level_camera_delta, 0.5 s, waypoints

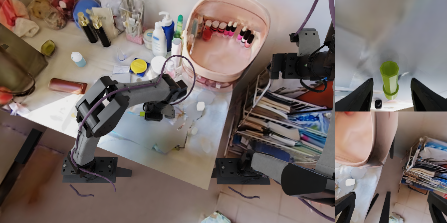R 355 488 314, 0 87 50, 100 0 0, 90. L -85 778 265, -40 92 -2, 0 -2 -100, 48. Camera 796, 0 94 33, 100 0 0

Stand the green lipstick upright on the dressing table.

L505503501502499498499
